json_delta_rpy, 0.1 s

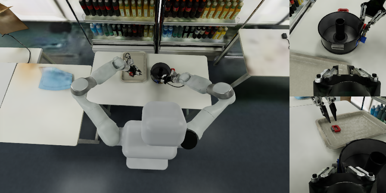R 550 -68 79, 27 72 -64, 94 -34 0, 13. L 585 86 123, 15 -56 -81, -97 -25 -1, 24. Camera -42 17 1303, 32 2 -95, 3 -100 -1

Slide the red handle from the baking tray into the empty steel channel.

{"right": {"rotation": {"roll": 0.0, "pitch": 0.3, "yaw": 0.1}, "grip": 0.00}, "left": {"position": {"x": 6.6, "y": 11.6, "z": -5.7}, "rotation": {"roll": 1.3, "pitch": 0.6, "yaw": -1.8}, "grip": 0.28}}
